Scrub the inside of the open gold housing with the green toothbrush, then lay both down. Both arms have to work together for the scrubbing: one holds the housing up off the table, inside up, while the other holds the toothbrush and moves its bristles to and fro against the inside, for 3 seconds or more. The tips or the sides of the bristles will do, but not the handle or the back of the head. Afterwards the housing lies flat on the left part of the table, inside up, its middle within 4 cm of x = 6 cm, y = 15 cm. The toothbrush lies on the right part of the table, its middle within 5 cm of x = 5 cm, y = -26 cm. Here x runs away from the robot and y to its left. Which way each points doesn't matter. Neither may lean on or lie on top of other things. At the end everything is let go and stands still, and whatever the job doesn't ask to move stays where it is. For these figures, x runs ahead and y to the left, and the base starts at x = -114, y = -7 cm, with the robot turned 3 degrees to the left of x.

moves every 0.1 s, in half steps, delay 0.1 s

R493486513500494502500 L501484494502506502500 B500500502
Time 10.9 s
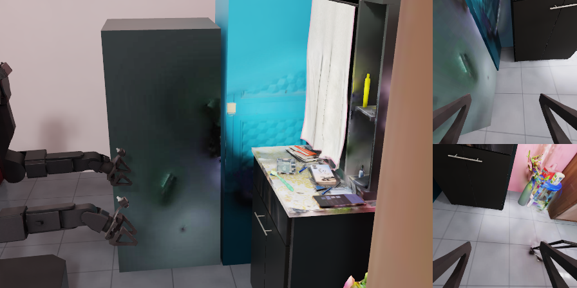C519 R432715623584554506518484403099e318692595 L407717755580555524519515403099e290692739

R485472528497488504500 L499472484503512505500
R474440550495478503500 L504434478507520505500
R463426568495470505500 L506414471509528506500
R460416570493468503500 L512394468510530502500
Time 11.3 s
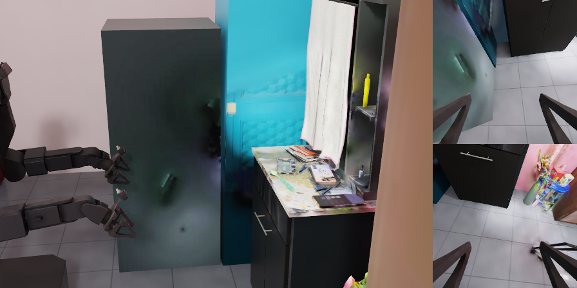C519 R427707633579559516531483406099e319691594 L405711750577562516506518402099e291690743

R461416568493470503500 L514392468510530502500
R462412570496468501500 L513394466510530502500
R466406571496468501500 L510398467509530504500
R473400568494470499500 L508398467509530504500
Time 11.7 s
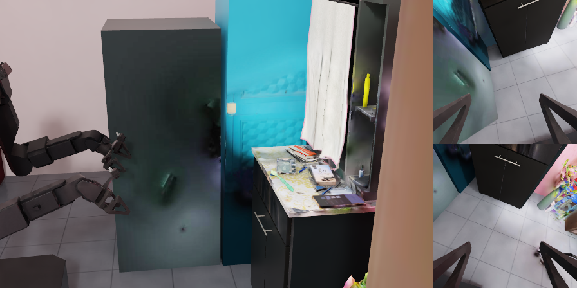C519 R418694647570565529552483416099e322690593 L406694744574567503484521404099e297687751

R474400572494468497500 L508400467509530504500
R468408573496468499500 L509402465509530504500
R468408573496468501500 L508406467511530506500
R474424560496474499500 L507422475510524502500
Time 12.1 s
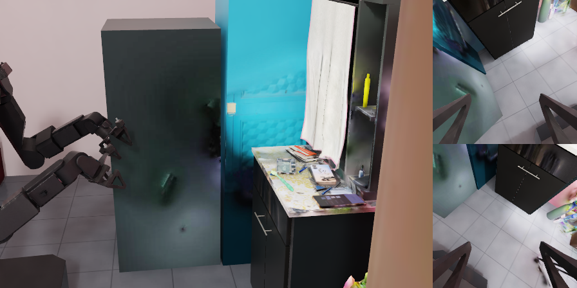C519 R411678660559570540569482430099e332688595 L406677736568573491463523410099e306681759

R484438550498482498500 L507440483508518500500e537458550
R486470532502490500500e533486500 L498476487504510503500e515470539
R494484521502494498500e520490492 L500490502506504499500
R497496506 L498496498
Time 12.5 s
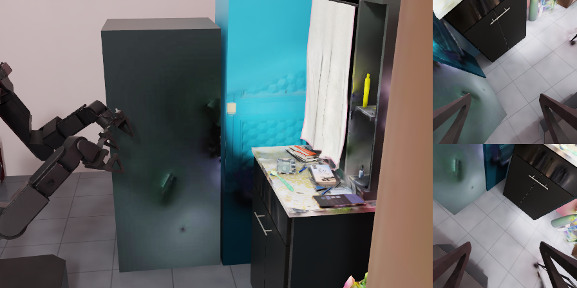C519 R408670667556569546574482436099e340686598 L407670735567574488456525414099e312675765

R503496496 L498498498
R503496496 L496498497
R502496498 L496500497
hold
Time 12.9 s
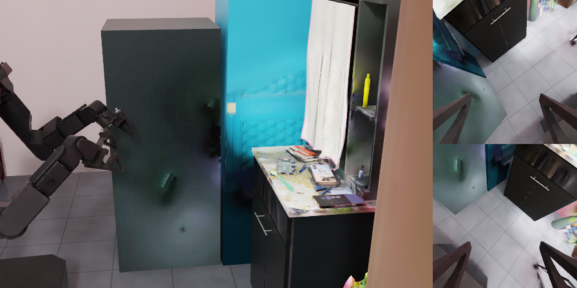C519 R408670667556569545574481436099e340686597 L407669735567573488456526414099e312675765

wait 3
B505498500
B510497500
B514496500
B518495500
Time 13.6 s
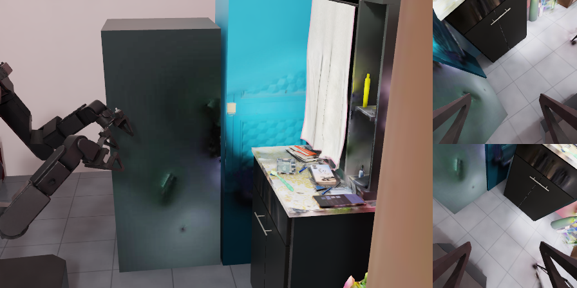C519 R409670667556569545575481436099e342685597 L408669735567573488456526414099e314675765

B520494500
B520494500
B520494500
B520494500
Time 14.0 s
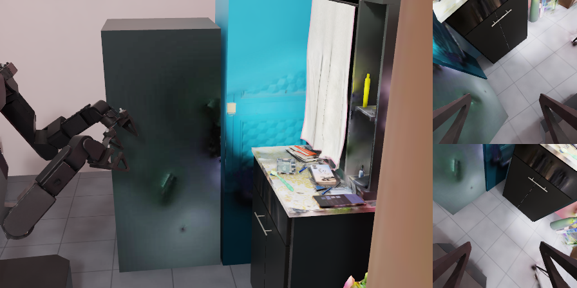C519 R414670666556569545575481436099e347685596 L413669734567573488456526414099e318675765

B520494500
B520494500
B520493500
B520493500
